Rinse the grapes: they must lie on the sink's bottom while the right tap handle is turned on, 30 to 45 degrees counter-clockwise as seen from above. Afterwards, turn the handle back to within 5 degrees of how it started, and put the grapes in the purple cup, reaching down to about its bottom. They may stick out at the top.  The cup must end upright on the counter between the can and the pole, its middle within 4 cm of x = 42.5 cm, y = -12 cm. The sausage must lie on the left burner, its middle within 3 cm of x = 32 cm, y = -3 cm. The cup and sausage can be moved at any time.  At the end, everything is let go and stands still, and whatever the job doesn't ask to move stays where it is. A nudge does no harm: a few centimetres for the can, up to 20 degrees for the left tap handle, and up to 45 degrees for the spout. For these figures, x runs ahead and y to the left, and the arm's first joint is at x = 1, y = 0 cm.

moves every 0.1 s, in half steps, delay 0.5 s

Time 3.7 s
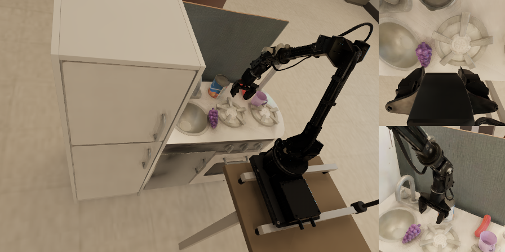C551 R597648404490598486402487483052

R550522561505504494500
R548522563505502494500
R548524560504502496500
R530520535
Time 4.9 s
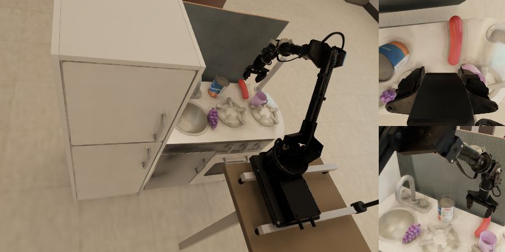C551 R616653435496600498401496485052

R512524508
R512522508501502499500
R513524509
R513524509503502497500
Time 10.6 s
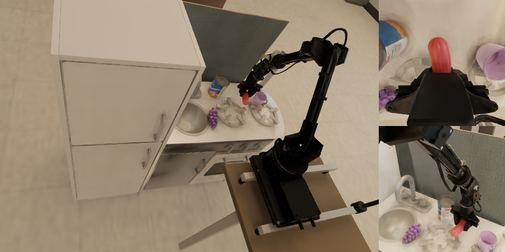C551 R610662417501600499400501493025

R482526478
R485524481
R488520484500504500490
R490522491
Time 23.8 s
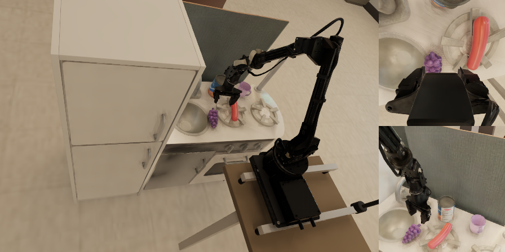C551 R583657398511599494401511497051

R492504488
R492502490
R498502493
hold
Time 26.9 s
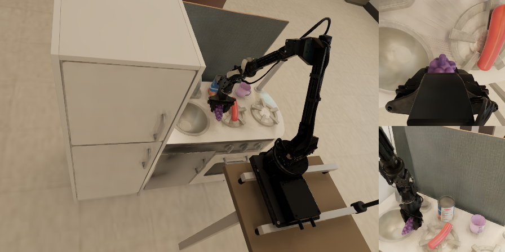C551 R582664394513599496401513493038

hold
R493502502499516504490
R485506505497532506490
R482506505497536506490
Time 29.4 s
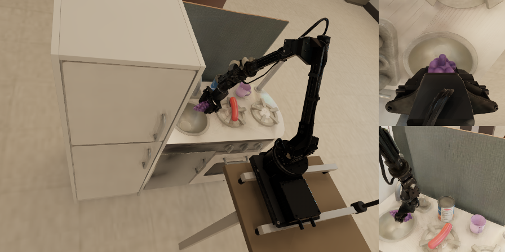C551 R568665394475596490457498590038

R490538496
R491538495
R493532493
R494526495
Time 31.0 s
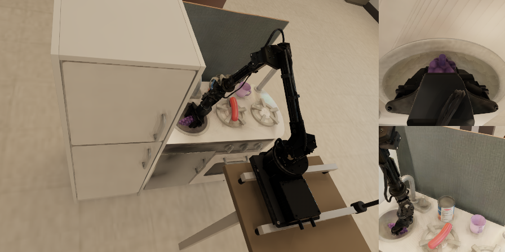C551 R561686391475596488460501591044

hold
hold
hold
hold
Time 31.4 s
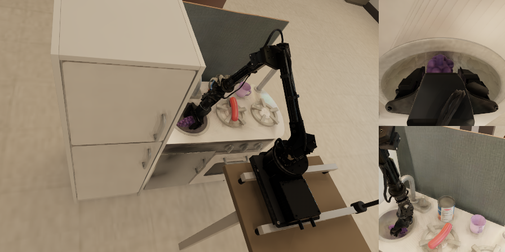C551 R561687391476596489459500591050

R511472502
R522444506
R522424512
R521418519
R523424531503502497500
R522430541505502491500
R521436551507504490500
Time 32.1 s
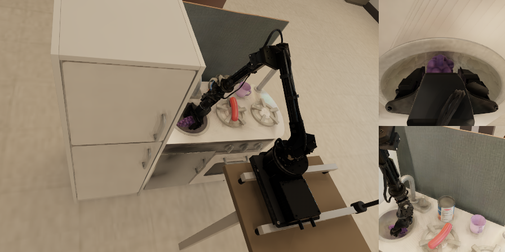C551 R561684390477597489458500591050

R521440554507504490500
R514444564508504488500
R507448566508502488500
R490464564509502490500
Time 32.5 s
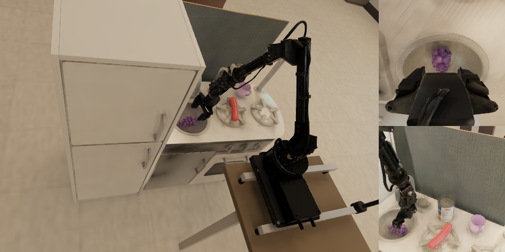C551 R566671394481598489458502591050

R482478559508504488500
R477490558505502486500
R480500555503502484500
R487508532502500489500
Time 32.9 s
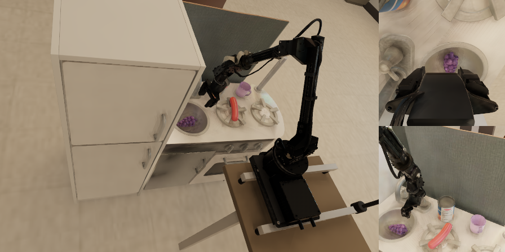C551 R568661405489599493459502591050

R492522512
R499534504
R500536506
R503530503
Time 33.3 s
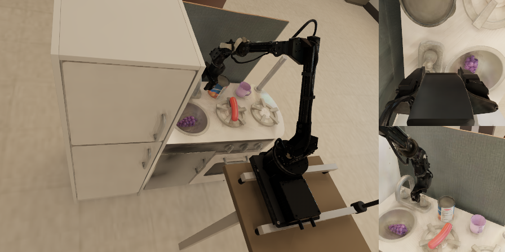C551 R565656418496600499463499593050

R503518503
R503514503
R503514503
R503514503
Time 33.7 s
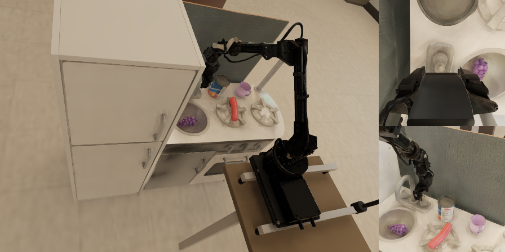C551 R563662421499600499463501593050

R503516500
R504516501
R504512501
R503508500500500500460
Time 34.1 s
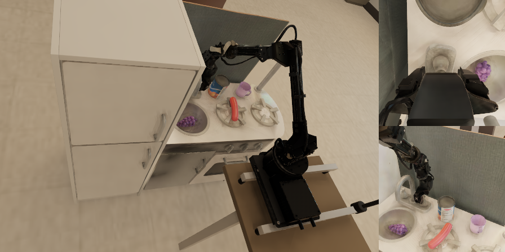C551 R563664422499600499463501593050

R503502503500500500460
R503498503500500500463
R503500500499500499477
R503500500499500499477
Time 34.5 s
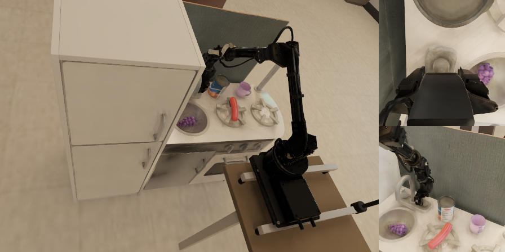C551 R563668422499600499463501593050

R503500500500500500477
hold
hold
hold
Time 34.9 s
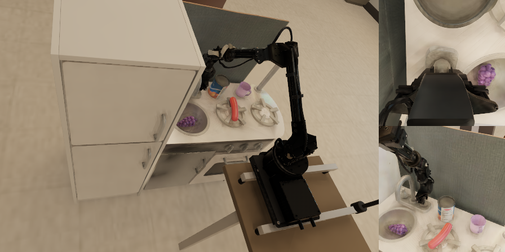C551 R563668422499600500463500593024

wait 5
R501500499500476500490
R500500500500450500490
R501500501500440500490
R500500500500438500490
R500500500500442500490
R500500500500446500490
R500500500500470500490
R500500500500492500490
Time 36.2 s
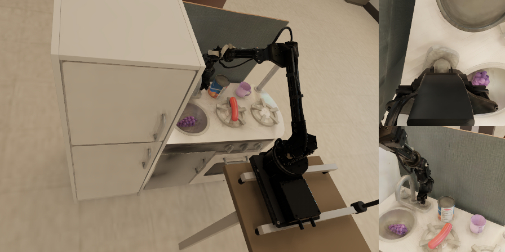C551 R563668422499600499437500577024

hold
hold
R499500499500524500490
R499500501500550500490
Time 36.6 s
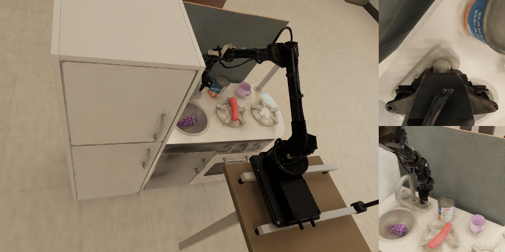C551 R563668422499600499415500552024

R500500500500562500490
R500500500500564500490
R501500501500560500490
R500500500500556500490
R501500499500532500528
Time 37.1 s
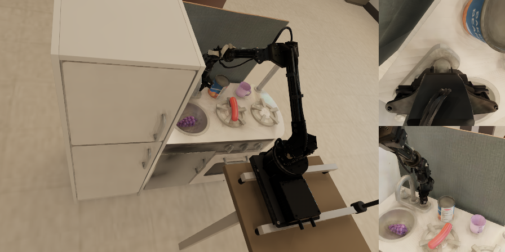C551 R563668422499600499424500565024

R500498500500506500528
R500500500500500500523
R500500503500502500505
hold
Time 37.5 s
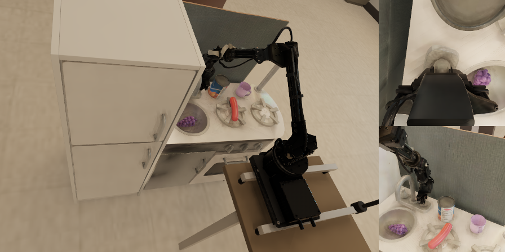C551 R563668422499600500460500592024

hold
hold
hold
hold
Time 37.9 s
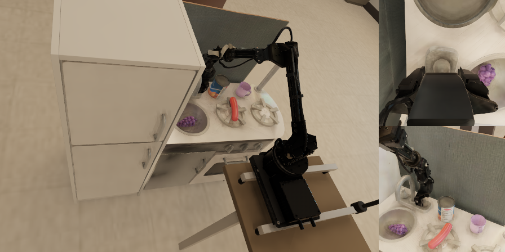C551 R563668422499600500463500593051

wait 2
R501470496
R503440494
R502432489
R504428487504498504500
R515462468499498507500
R526488456496500513500
R524506446495500514500
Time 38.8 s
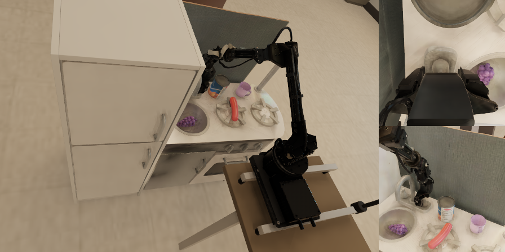C551 R563665421500600498463502593051

R523508445496502513500
R516516447496502513500
R509522446496500513500
R506528454498500511500
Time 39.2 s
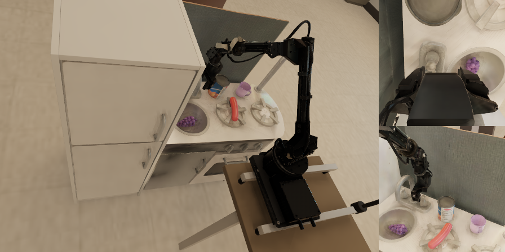C551 R565658414497600497461502592051

R504530463499500510500
R501528472499500507500
R503518481
R501518482497500503500
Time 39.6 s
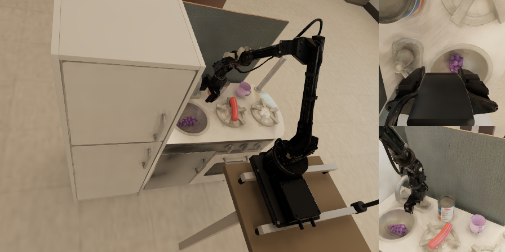C551 R568663403488599493461502592051

R496518483
R496520480497500503500
R498516485
R499514486500502503500
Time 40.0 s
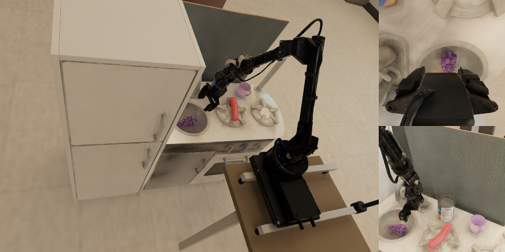C551 R568666398482598493461500592051

R498512485499500504500
R498512485
R496512486
R498508490
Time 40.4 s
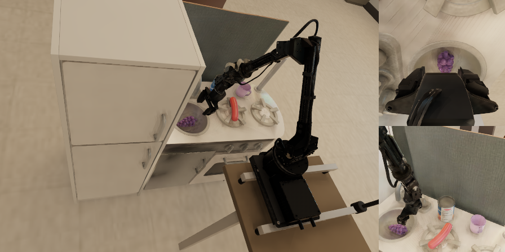C551 R568669396479597492462500592051

R498504493
R500502497
R501502496
R500502494
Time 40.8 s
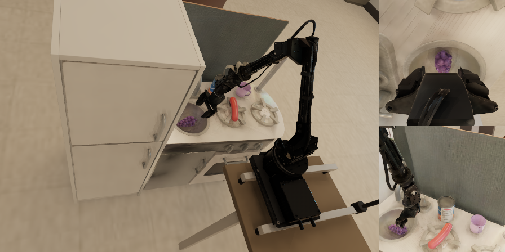C551 R568671395477597492462499593051

R498502496
hold
hold
hold
hold
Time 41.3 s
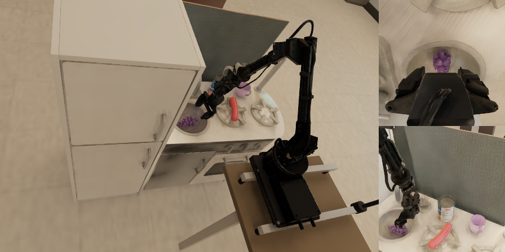C551 R567672394477597491462499592051

hold
R490526499
R479552500500498500500
R481560491
R483550495
R486544498
R487544499
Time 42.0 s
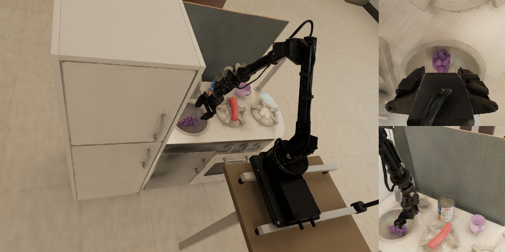C551 R567673393477597491462499593051

R492526500500498500460
R496508502500498500460
R497498506501500501463
R497498506501500501463
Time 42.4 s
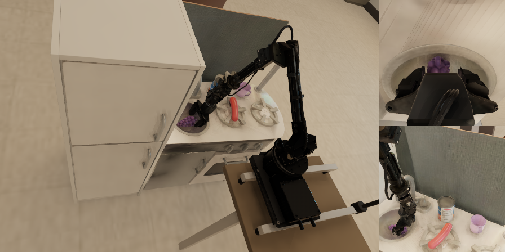C551 R564684392478597490461501592051

R497498506501500501463
R508472510
R519446509
R519434512
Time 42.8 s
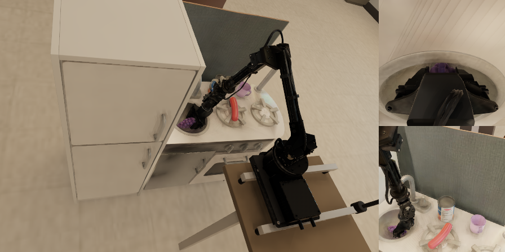C551 R563688391478597489461501592038

R516432515
R515436513
R515436511
R510458507
R506480505
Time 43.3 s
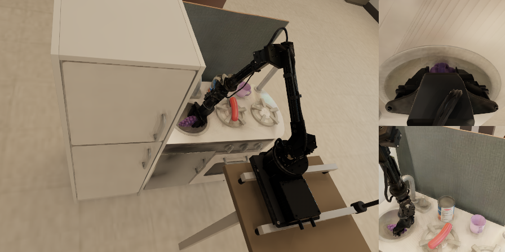C551 R564683391478597490460500591038

R504494501
R503496500
R503496500
R504496501
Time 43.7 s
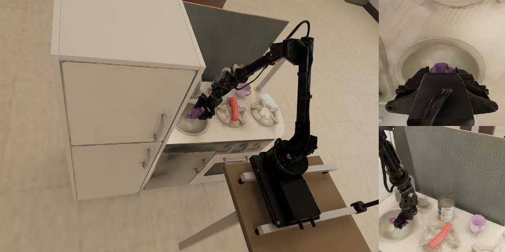C551 R566672393477597490460500592038

R504496501
hold
hold
hold
hold
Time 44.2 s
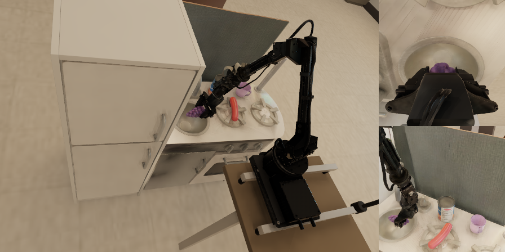C551 R567671393477597491460500592038

R512478505508498488490
R523458510515494478490
R526446519520492475490
R532446524520492475490
R534452525519490474490
R537456525518492471490
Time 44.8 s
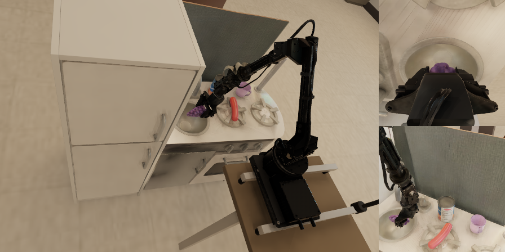C551 R568670393479597491460500592038

R541462535520492472490
R543468542519490474490
R548474546517494475490
R549478547517494475490
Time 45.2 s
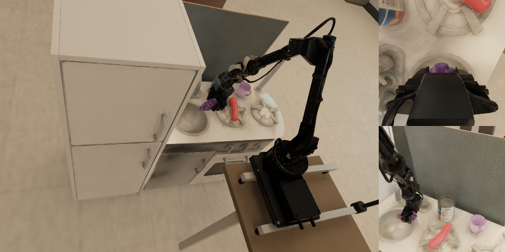C551 R578659399502600504457497590038

R553482548519494474490
R555488544519496474490
R550490543517494472490
R550490543516496474490
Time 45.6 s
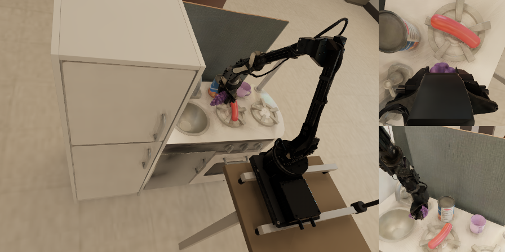C551 R587654404523596516449497586038

R549492542516496474490
R550498543514496472490
R550500546514494472490
R548506546514494472490
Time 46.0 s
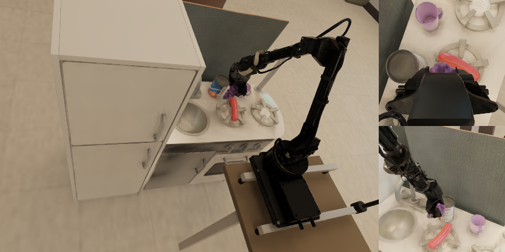C551 R598648415540586532444495583038

R530508527509498484490
R522510523506498487490
R526508531508496483490
R528510531508498483490
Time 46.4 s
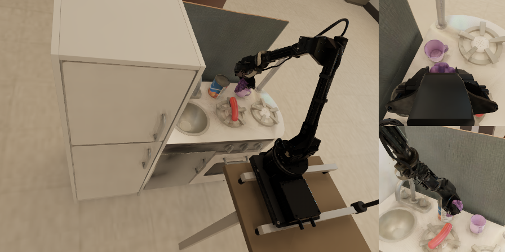C551 R608645424554572545440495580038

R518512516504500490490
R513512512502500491490
R513510515502498491490
R512510516504498493490
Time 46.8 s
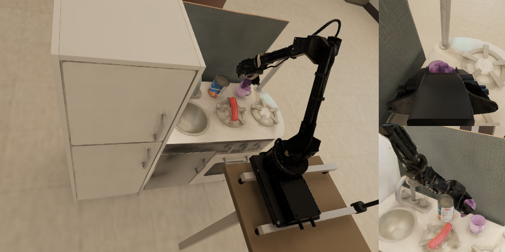C551 R613644430560561551437497578038

R512510514504500493490
R511510512503500494490
R509510511503498494490
R512510511501498493490
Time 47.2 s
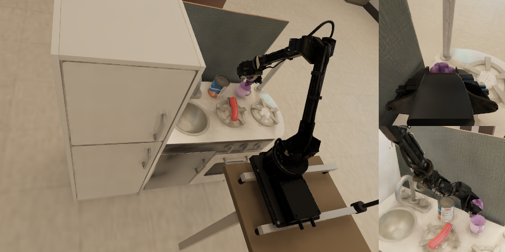C551 R617645434564554554436498577038

R509510508500500494490
R504510504
R500510503
R499508501
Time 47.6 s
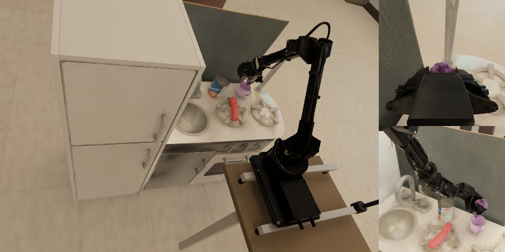C551 R619645437566549557436499577038

R500508500
R500508500
R500508500
R500506500
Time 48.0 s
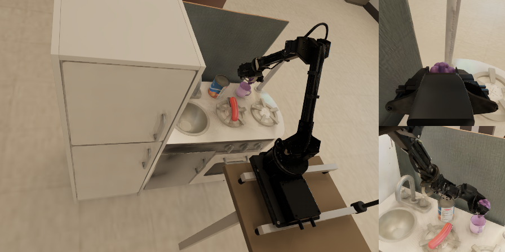C551 R621645438568546557436499576038

hold
hold
hold
hold
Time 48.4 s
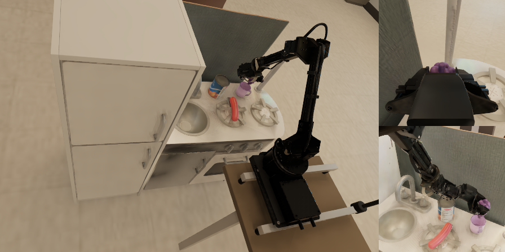C551 R621646438568546557436500577038

R499524499
R497542500
R497546500
R499538499
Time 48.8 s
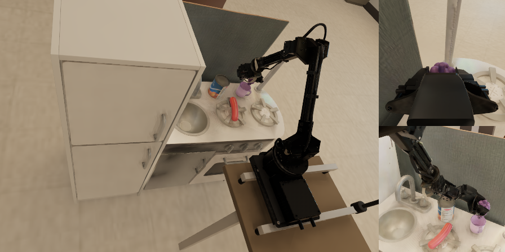C551 R621646438568546557436500577038

R497526500
R499524499
R497512500
R497510500
R497510503
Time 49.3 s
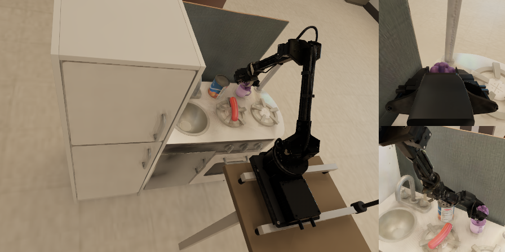C551 R621654438568546557436500577038

R497516500
R497516500
R497514500
R497508500503500500514
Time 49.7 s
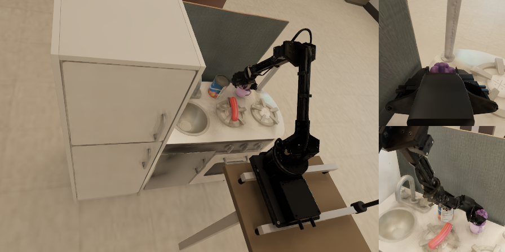C551 R621657438568547557436501577038

R497504500501500501514
R496500502500498500512
R496500502
hold
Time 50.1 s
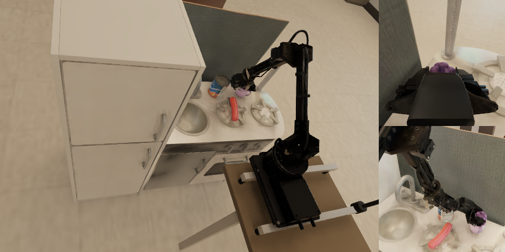C551 R621660438568546557436501577038

hold
hold
hold
hold
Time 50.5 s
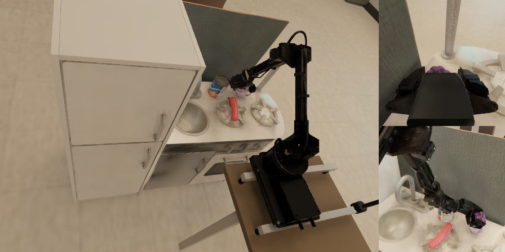C551 R621660438568546557436500577051

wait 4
R481480488
R463462472
R459448468
R455436472
R465434476
R471434476
R476434478
R476432481
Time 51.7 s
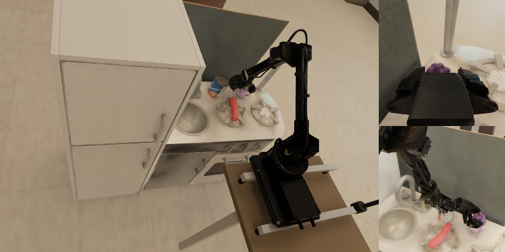C551 R617656435568546557435501576051

R487456488
R491480495
R500498494
R501498493
